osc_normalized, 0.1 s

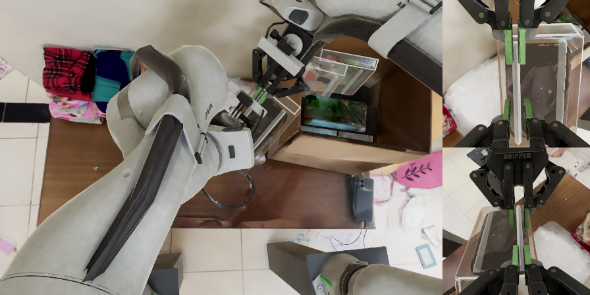R 450 -56 506, -46 48 -74, 71 70 1, 10. L 402 -7 470, 44 -44 -78, -70 -72 0, 21. Camera 212 78 1129, 21 -7 -98, -9 -100 5

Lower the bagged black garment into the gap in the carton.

[-0.004, -0.007, 0.007, -0.002, -0.006, 0.004, 1.00, -0.009, 0.009, 0.024, -0.005, -0.001, 0.007, 0.20]
